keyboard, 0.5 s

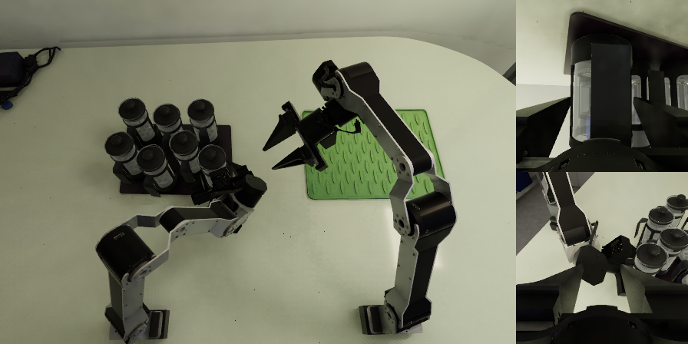R 24 603 318, -79 51 -34, -38 3 92, 47. L -125 795 380, -36 42 83, -91 1 -40, 82. Camera 867, -1 91 42, 100 1 0

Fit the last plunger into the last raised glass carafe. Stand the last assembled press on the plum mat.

L> d14 r31 s33
